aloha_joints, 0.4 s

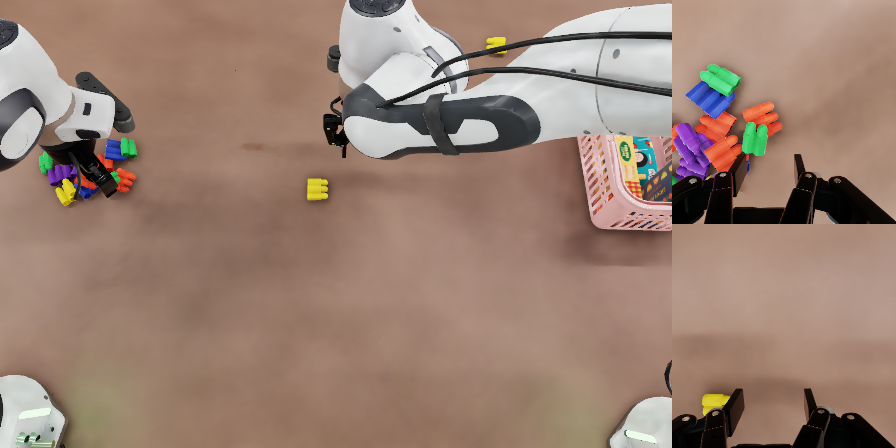R joints 35 39 11 -93 -8 131 47, 480 -34 71, -2 1 -100, 4 -100 -1, 62. L joints 5 4 -19 -151 5 152 24, 405 434 66, -4 2 -100, -68 -73 1, 51. Camera -2 0 892, 38 1 -93, 3 -100 0
[0.085, 0.065, -0.335, -2.636, 0.088, 2.650, 0.421, 0.56, 0.608, 0.683, 0.198, -1.623, -0.132, 2.291, 0.829, 0.68]

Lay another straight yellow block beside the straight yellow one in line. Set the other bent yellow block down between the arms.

[0.156, -0.014, -0.272, -2.713, 0.012, 2.696, 0.723, 0.57, 0.705, 0.722, 0.192, -1.542, -0.149, 2.246, 0.936, 0.68]
